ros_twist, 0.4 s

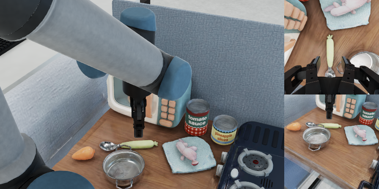R 365 53 77, -1 0 -100, -87 -49 1, 45. Camera -264 -266 647, 75 36 -56, 44 -90 0

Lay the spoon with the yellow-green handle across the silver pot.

twist: {linear: {x: -0.001, y: 0.001, z: 0.001}, angular: {x: 0.00, y: 0.00, z: 0.00}}
gripper: {position: 0.045}
